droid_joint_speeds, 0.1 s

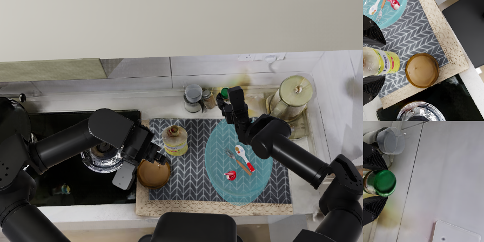R joints -51 -42 71 -90 -73 19 -36, 635 -159 218, 82 13 -55, 22 -97 10, 42. L joints -86 49 -91 -111 -29 -53 -68, 370 117 301, 12 -11 -99, 48 88 -4, 51. Camera 52 13 1381, 38 1 -92, -3 -100 -2

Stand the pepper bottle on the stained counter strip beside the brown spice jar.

[0.02, 0.29, -0.01, 0.57, 0.14, -0.09, 0.14, 1.00, 0.00, 0.00, 0.00, 0.00, 0.00, 0.00, 0.00, 0.50]
